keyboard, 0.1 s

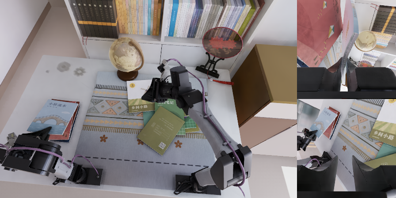R 5 698 415, -76 49 43, 64 65 40, 31. L -470 857 319, 7 32 95, 2 -95 32, 7. Camera 966, 2 87 50, 100 -2 0

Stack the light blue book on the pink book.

R> d1 s1 x1 L> a2 f1 s1 x7
